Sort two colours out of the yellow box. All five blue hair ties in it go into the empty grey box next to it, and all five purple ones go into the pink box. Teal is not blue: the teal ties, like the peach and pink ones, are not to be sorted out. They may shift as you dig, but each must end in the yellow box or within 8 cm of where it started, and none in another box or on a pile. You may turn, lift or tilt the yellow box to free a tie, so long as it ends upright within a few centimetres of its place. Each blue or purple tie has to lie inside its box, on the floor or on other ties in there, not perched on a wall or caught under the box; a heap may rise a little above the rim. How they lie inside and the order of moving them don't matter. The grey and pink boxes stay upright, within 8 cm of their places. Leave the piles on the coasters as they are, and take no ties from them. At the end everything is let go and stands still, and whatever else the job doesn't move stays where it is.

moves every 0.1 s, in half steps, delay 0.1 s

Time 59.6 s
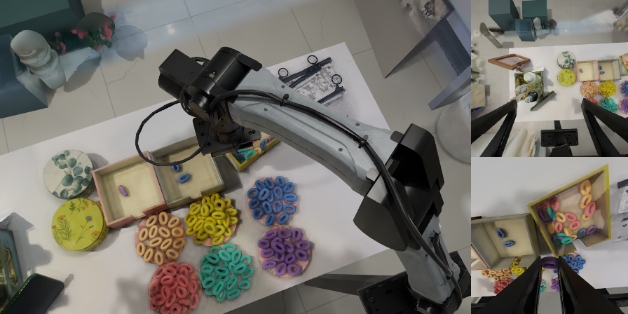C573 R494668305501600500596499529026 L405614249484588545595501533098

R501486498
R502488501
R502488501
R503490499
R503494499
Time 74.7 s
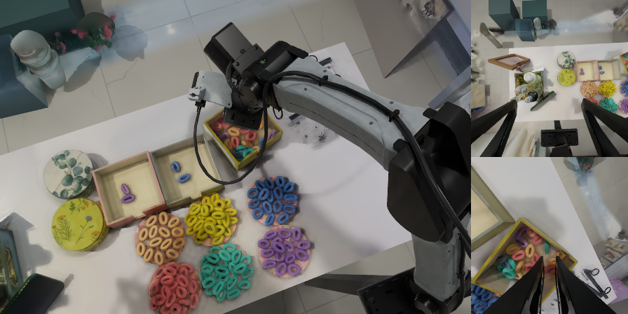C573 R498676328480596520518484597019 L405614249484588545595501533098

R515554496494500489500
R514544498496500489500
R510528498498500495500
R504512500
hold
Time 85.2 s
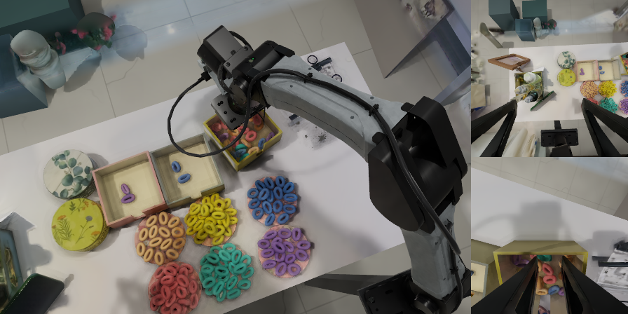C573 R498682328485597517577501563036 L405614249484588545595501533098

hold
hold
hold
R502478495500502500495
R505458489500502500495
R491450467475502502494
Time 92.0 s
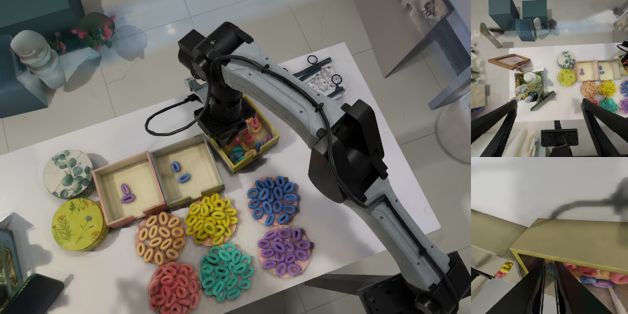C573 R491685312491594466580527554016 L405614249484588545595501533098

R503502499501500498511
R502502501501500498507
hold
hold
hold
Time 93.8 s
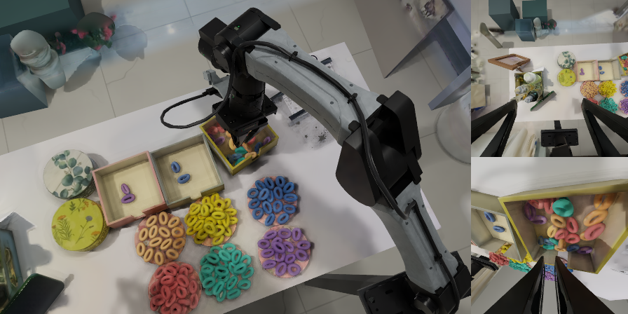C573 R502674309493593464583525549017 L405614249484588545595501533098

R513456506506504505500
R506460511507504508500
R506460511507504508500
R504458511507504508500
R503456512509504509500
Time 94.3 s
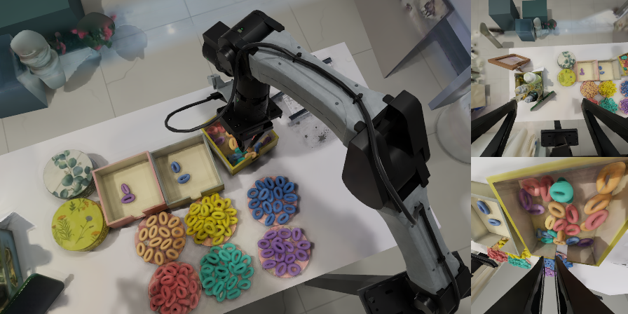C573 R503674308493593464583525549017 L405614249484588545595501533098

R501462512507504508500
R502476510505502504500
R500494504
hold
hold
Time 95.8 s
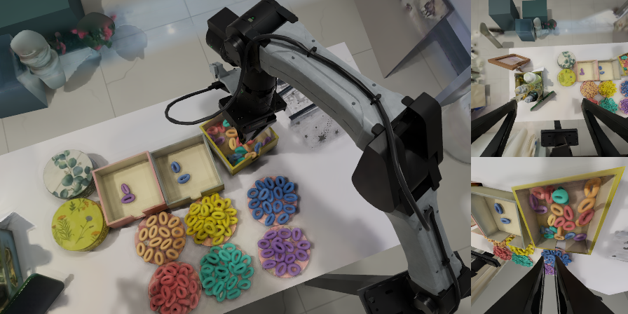C573 R503668310489594468583526549017 L405614249484588545595501533098

R485514509518438523511
R482518511527410532506
R483516503532396532500
R482506501536388532500
R478492499539384531500
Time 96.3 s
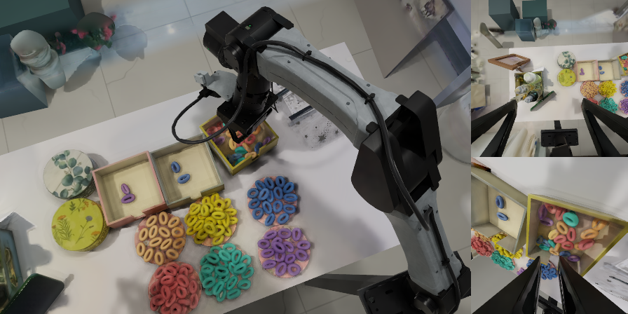C573 R500675313486596475548529583027 L405614249484588545595501533098

R478482501543382532500
R479482504545380531500
R483488499545380527500
R484494497547380521500
R481508494532406512500
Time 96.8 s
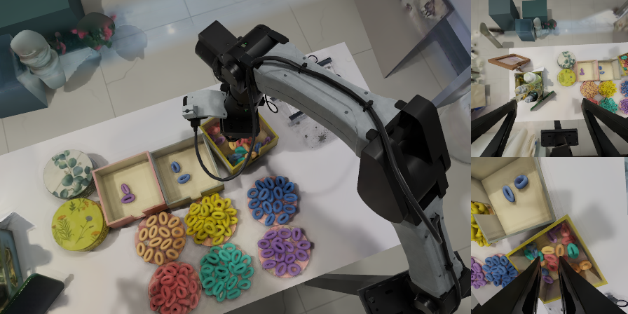C573 R495678316480597488478507597027 L405614249484588545595501533098

R479520493518432504500
R481526494507460499500
R483536494502476496500
R488528492499486497500
R491514491500490500500
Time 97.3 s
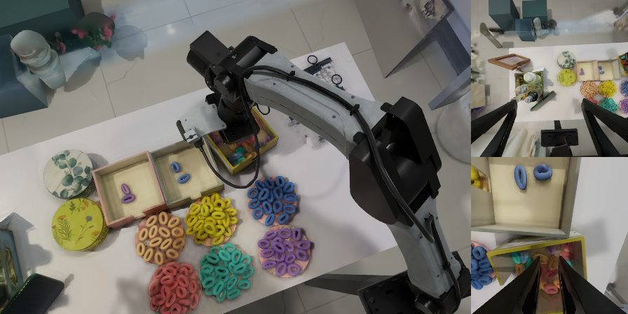C573 R493683315483598488453502588027 L405614249484588545595501533098

R492500494502492501500
R492498494502494501500
R491498496
R492498494
R494500495
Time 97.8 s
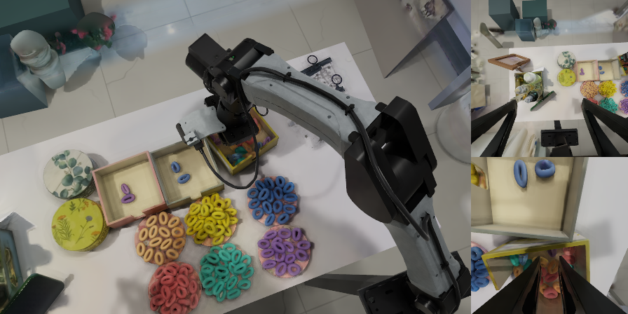C573 R492683315483598488451502587027 L405614249483588545595501533098

R497500497
hold
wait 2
R497504501
R497506501
R497512501
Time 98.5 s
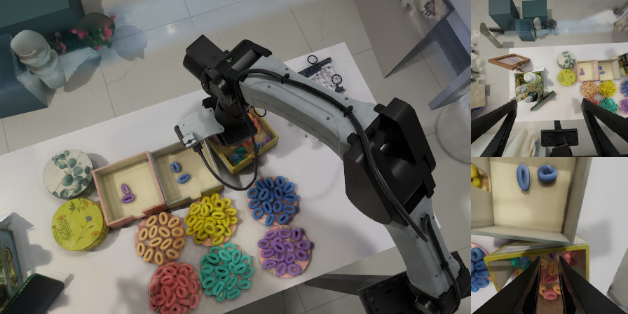C573 R492683315483598488450502586027 L405614249483588545595501533098

R496518498496500498500
R496520498
R496518498
R497512497498500499500
R497510497
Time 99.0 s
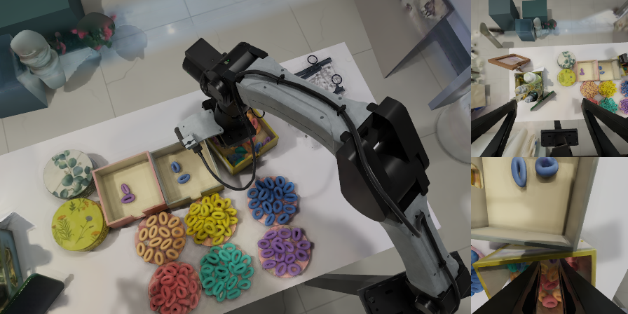C573 R492686315485598487450503586028 L405614249483588545595501533098

R496508498
R496508498
R496506498
R496506498
R498506499
R497506501
R498506499
R501504498
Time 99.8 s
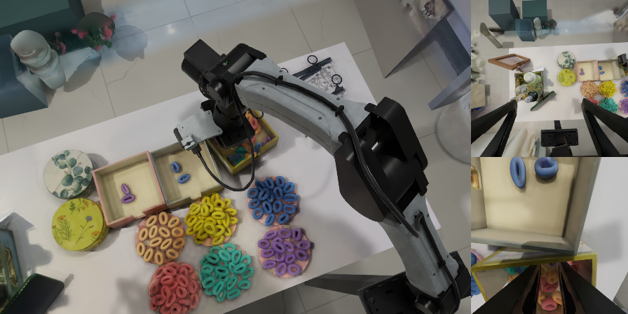C573 R491687315485598487449503586028 L405614249483588545595501533098

hold
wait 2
R501500498498500499495
R501502498498500499495
R501502498498500499494
R501502498498500499494
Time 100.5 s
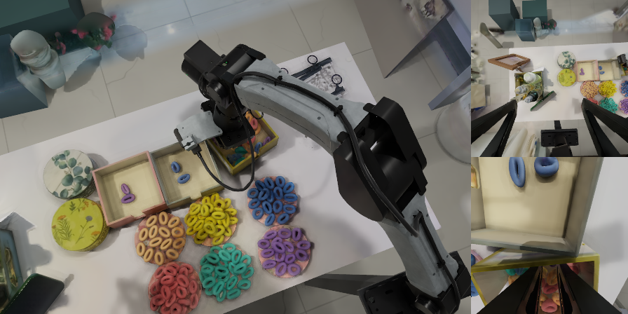C573 R491687315485598487449503586022 L405614249483588545595501533098

R498490499500500500494
R497480503503500503494
R498468505504500506494
R500456504506502507495
R507432503508502510495
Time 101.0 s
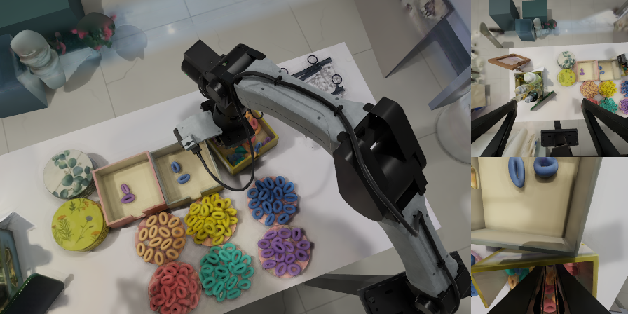C573 R491687315485598487449503586014 L405614249483588545595501533098

R514408504511502514495
R528396506510526502507
R538398508506550492500
R549416513505574478500
R550424525510588474500
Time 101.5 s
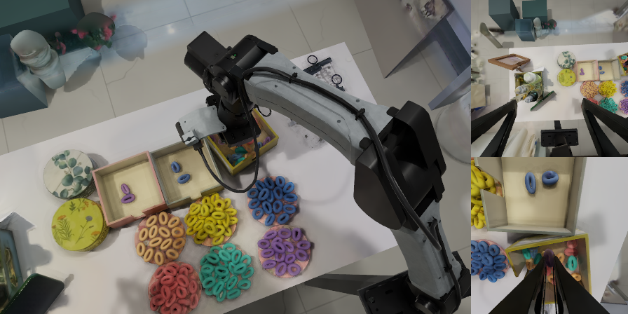C573 R496676313488599489464506593013 L405614249483588545595501533098

R549428528515588476500
R544436529516582479500
R533448524515558487500
R518456523515536496500
R513464519512520499500
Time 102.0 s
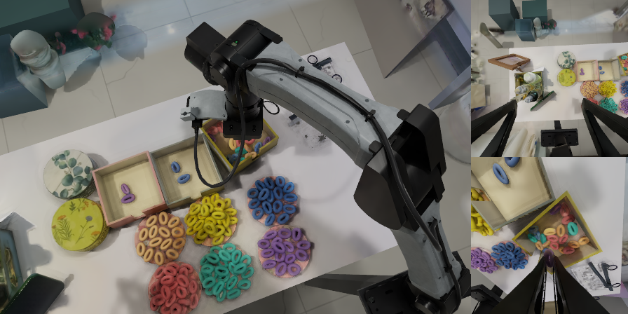C573 R502671314500600494505506600013 L405614249483588545595501533098

R510466516511512500500
R509466515511508500500
R509470513510506502500
R508470512508504501500
R506472507505502502500
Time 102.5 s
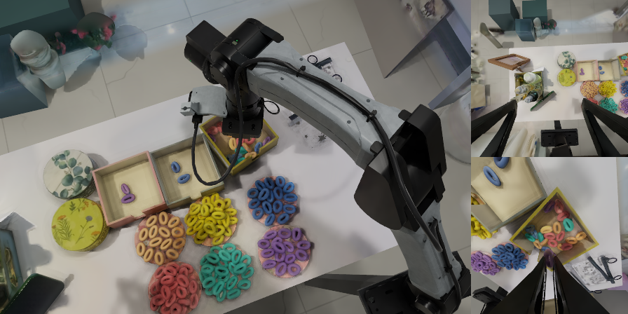C573 R502669315501600497509503600013 L405614249483588545595501533098

R502480505
R501488503
R502496501
hold
hold
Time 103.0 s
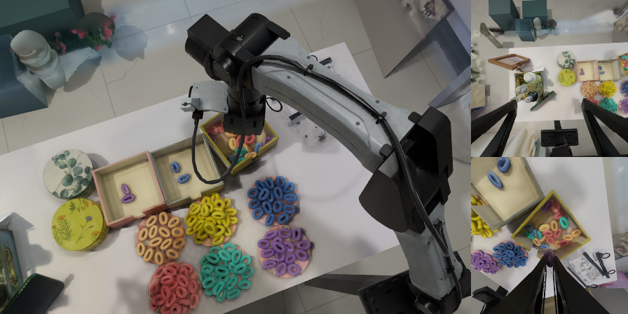C573 R503666316500600499510501600013 L405614249483588545595501533098

hold
R477500488502494505500
R454500475504490511500
R421498456506484516500
R394500433507476519500
R375504417508472521500
R368506414507472523500
R365506415508472526500
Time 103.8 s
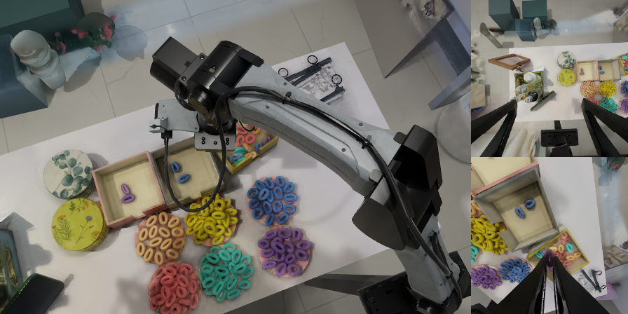C573 R483664306486599508495492600013 L405614249483588545595501533098

R361508418508472526500
R364520421508472521500
R368540423508474517500
R395584442506480507500
R420614459503488499500
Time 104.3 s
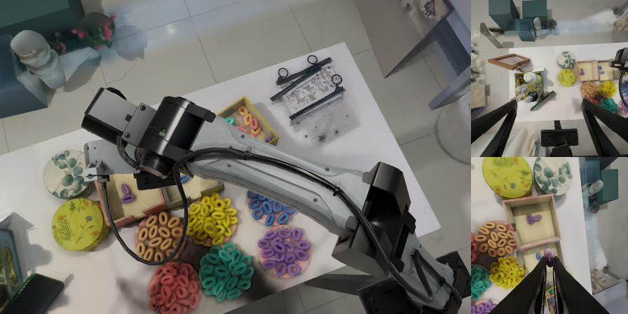C573 R456660292464592513479478595013 L405614249483588545595501533098

R451626482499494493500
R469624495497498492500
R481604498497500492500
R492596494497500492500
R500588491496500489514
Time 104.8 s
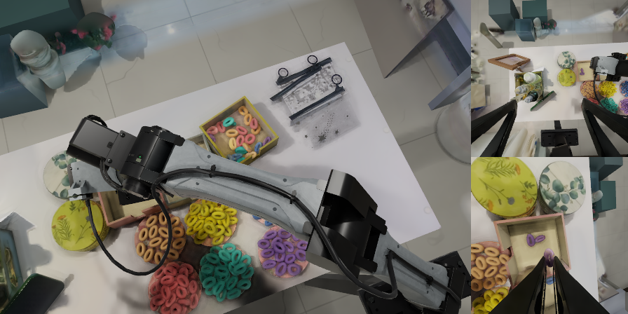C573 R447672292460591514478476595013 L405614249483588545595501533098

R508584488495500487513
R508576488495500487507
R508574488495498487500
R508572488495498487500
R508572488495498487500
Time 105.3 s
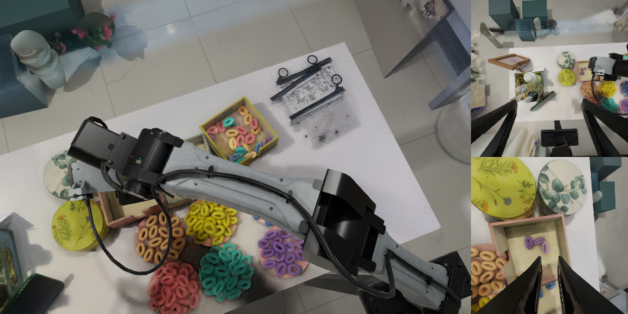C573 R447674292461591514478477595025 L405614249483588545595501533098

R508562488497498488500
R505538489497498492500
R499510493
R497496497
R496494498
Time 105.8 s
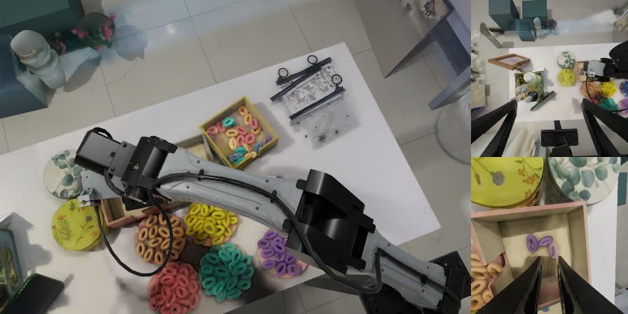C573 R449683291467594512477480595025 L405614249483588545595501533098

R498494499
R498494499
R498496499
R498494499
R498496499
R498496499
R497496501
R499496502
R503472499
R508448497
R527410499
R538374504501496507500
R580380523492482507495
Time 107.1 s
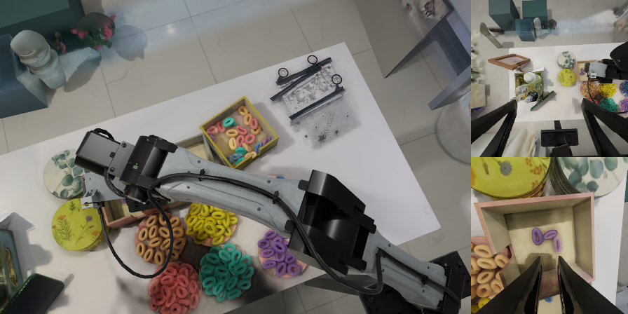C573 R453679289471595510475483595025 L405614249483588545595501533098

R620404541482468505495
R653450555471458500494
R660482554467452500494
R649494534465446504494
R637486522466442511494
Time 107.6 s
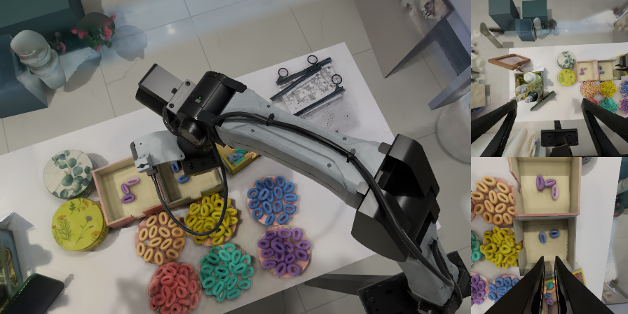C573 R483671302476596489460501592015 L405614249483588545595501533098

R604496514473448516495
R579512509478456519495
R545510498485470515495
R521504488488480512495
R505498485491488509500
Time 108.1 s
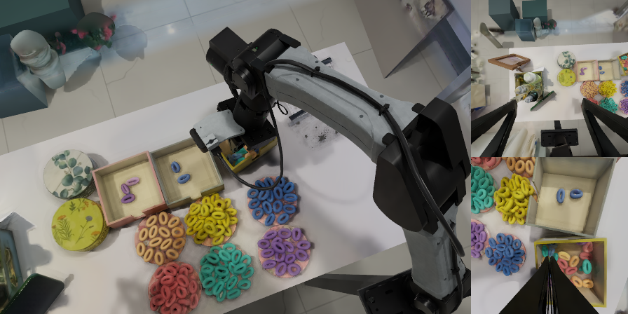C573 R498673306476593472442509581000 L405614249483588545595501533098

R505500485493494506500
R506498487493496506500
R506498487492498503500
R505516489490498502500
R506536492489498500500
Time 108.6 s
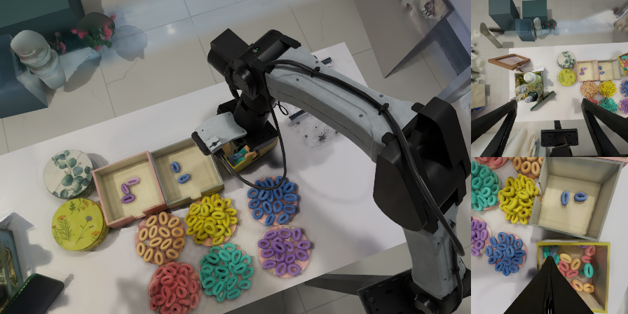C573 R498674305476592470440510579000 L405614249483588545595501533098

R508546493488500497500
R505552494489500495500
R505540494490500498500
R504524495492500499500
R504514495
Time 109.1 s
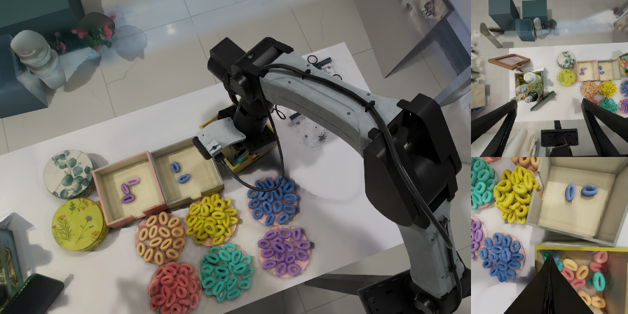C573 R499680304478592467439514578000 L405614249483588545595501533098

R503512497
R503512497
R503512497
R503510497
R503506499
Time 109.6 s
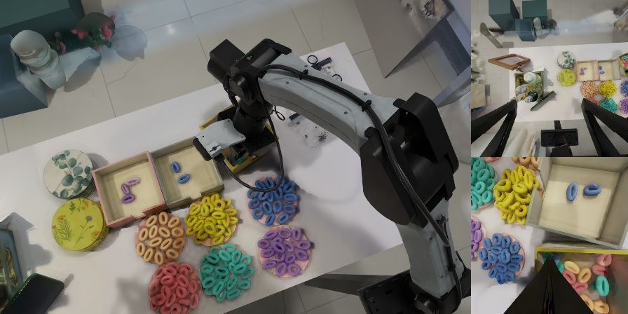C573 R499681304478591465439515578000 L405614249483588545595501533098

hold
hold
hold
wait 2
R500502496
R497502492
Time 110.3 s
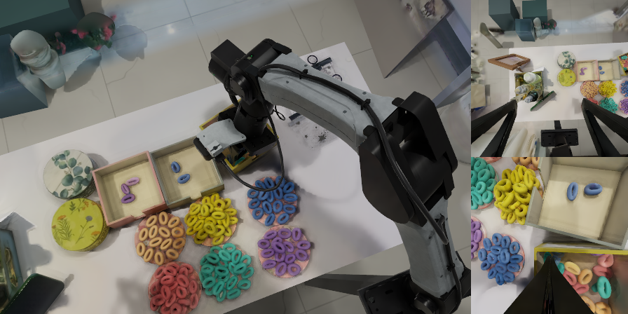C573 R499681304478591464439516578000 L405614249483588545595501533098

R497500492
R497498497
R496496500
R495496502
R494498499
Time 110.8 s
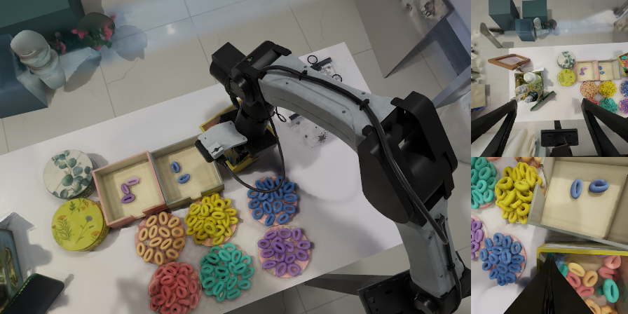C573 R500682303478590463439517578000 L405614249483588545595501533098

R492502499500500500500
R494506495
R492510494497500497500
R491510491
R488510492
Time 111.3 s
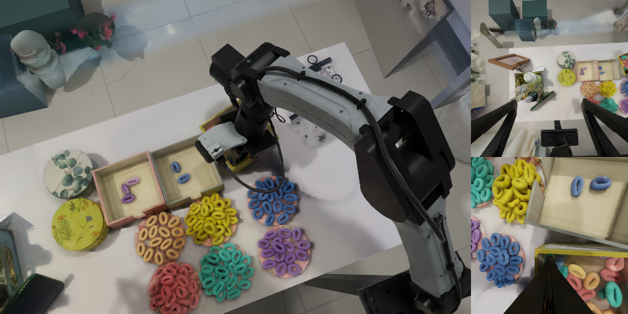C573 R500684303479590462439519577000 L405614249483588545595501533098

R485504493
R486504492499500497500
R488504492
R487502494
R485502495
R486502496
R487502494
R491502496
R494502495
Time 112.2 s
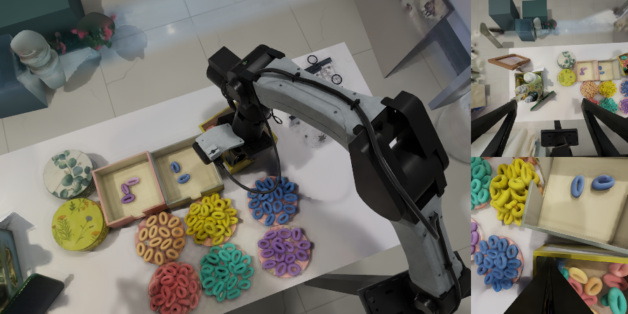C573 R498685302479590462440519577000 L405614249483588545595501533098

R496502498
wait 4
R500498500502498501500
R498494499
R496494498
R493494497504496502500
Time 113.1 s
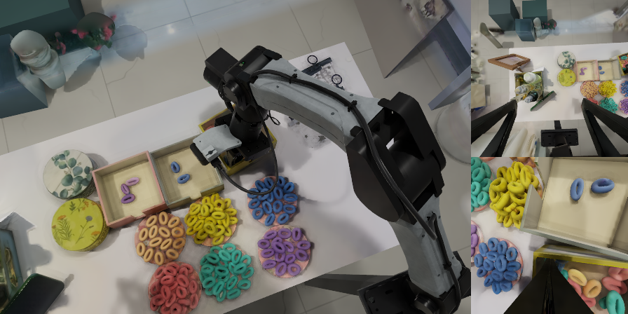C573 R497685302480590462439519577000 L405614249483588545595501533098

R494496499
R496496500
R498498504
R500502504
R501502503
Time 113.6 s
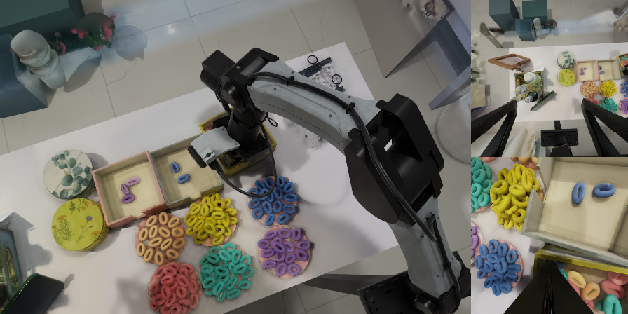C573 R497685301480590462439519577000 L405614249483588545595501533098

R501504503500500500500
R501504503
R501504503
R501504503
R501504503
R501504503
R501504503
R501504503
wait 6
R499502508502500501510
R494500513501500503510
R493500515504500502520
R495498515504502502513
R499498513504502502519
R502498510502500501514
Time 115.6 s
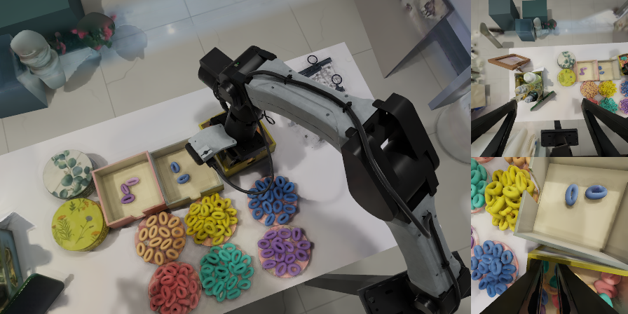C573 R495685303478590463439516577027 L405614249483588545595501533098

R506498507500500500508
R507500503
R506490505502500501494
R504480506504500502494
R507470519506504505493
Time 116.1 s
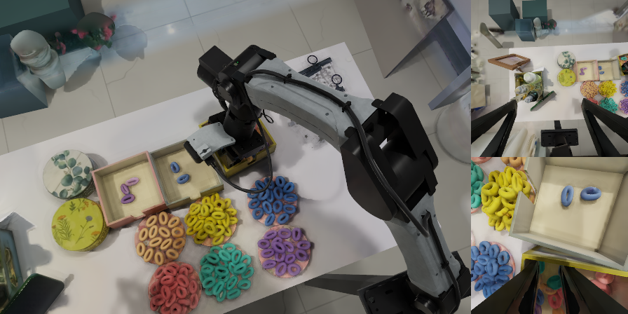C573 R494685304478590463438516577029 L405614249483588545595501533098

R511458529510506507500
R512440536513508510500
R513424543516508514500
R517408549518510514500
R519396550520512518500
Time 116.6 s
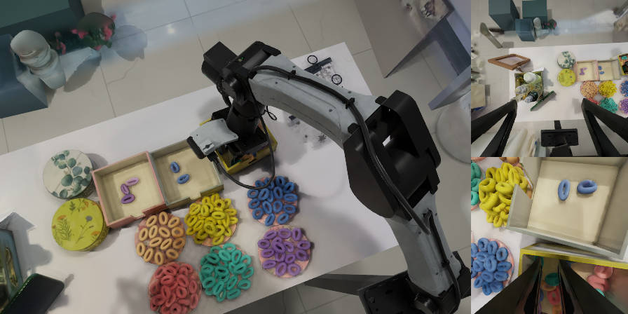C573 R496684307476590465441515579026 L405614249483588545595501533098

R517394549522510519500
R517398540521508516500
R513418525517506512500
R508434517513504510500
R506440511511502509500
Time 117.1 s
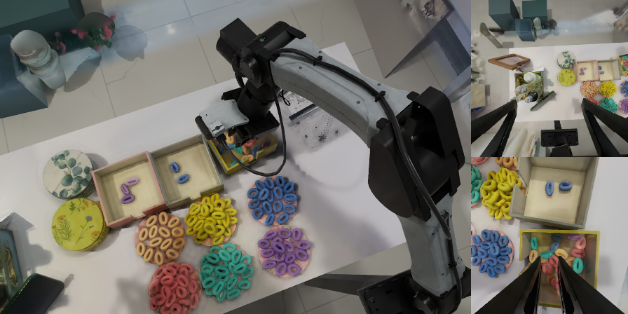C573 R498677312470591471444508583026 L405614249483588545595501533098

R504442511511502509500
R504442511511502509500
R504442511511502509500
R505446509509502509500
R503462503506500505500
R502482501
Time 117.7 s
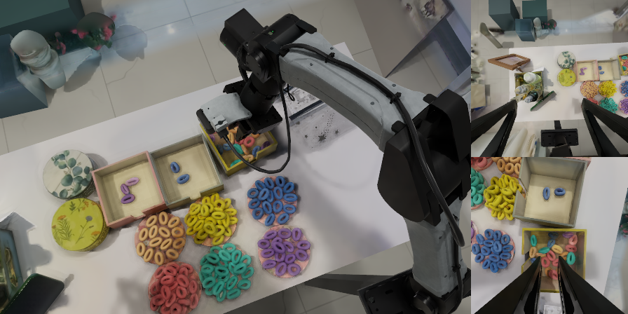C573 R499670314466591476445501584026 L405614249483588545595501533098

hold
hold
hold
hold
hold
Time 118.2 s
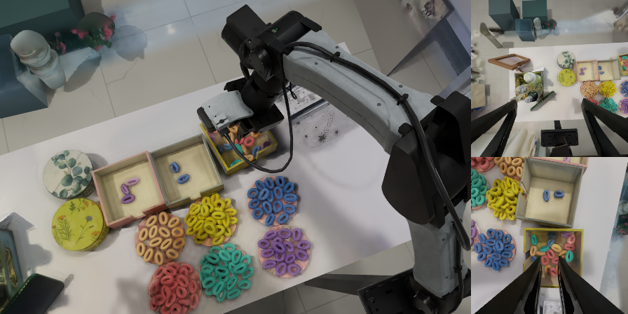C573 R499670314466591476445502583026 L405614249483588545595501533098

hold
R496510494517524501507
R493520486534550502507
R502524472540572505500
R503526464537582506500
R506550476515564496494
R508572488496546485494
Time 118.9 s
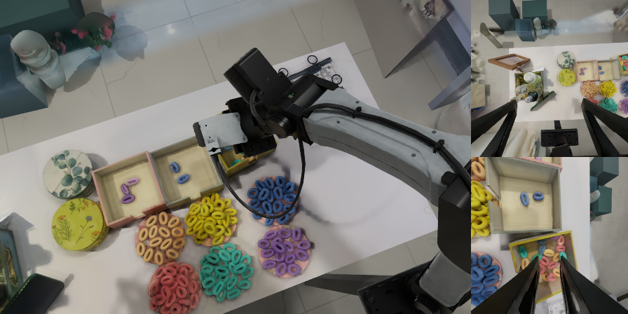C573 R495673310456589514473472592030 L405614249483588545595501533098

R503572503491528485494
R497572503491516487500
R493552501493510490500
R490530502497506497500
R488514503
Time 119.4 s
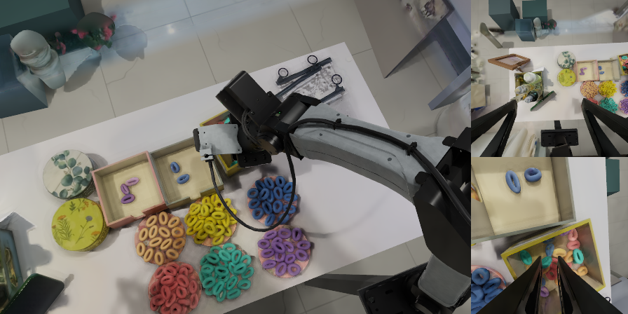C573 R497681311464592515481477595024 L405614249483588545595501533098

R488514501
R488514501
R488514501
R491512500
R496510500
